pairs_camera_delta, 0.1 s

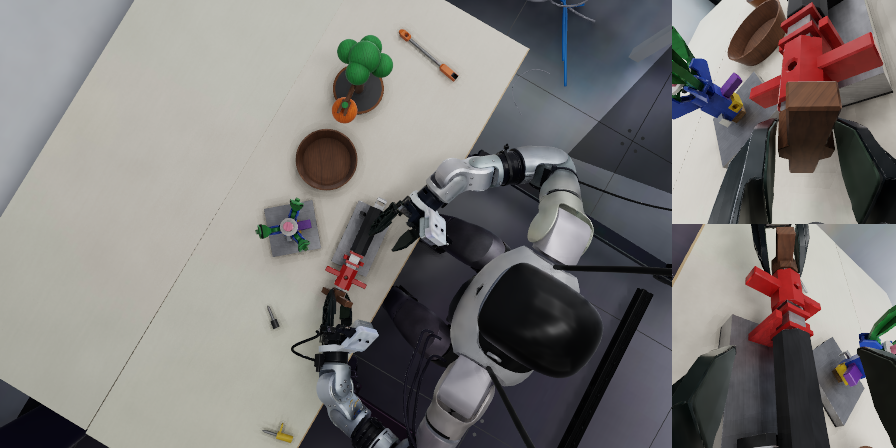R 96 29 973, -67 66 33, -70 -41 -59, 69. L 5 145 1006, 6 -91 40, 75 31 58, 28. Camera 1083, 0 -4 -100

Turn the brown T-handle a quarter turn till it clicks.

R: position x=+0 y=+0 z=+0 rotation rx=+0.0 ry=+0.0 rz=+0.1 grip=+1 | L: position x=+3 y=+1 z=+1 rotation rx=+4.0 ry=-10.9 rz=+0.9 grip=-12
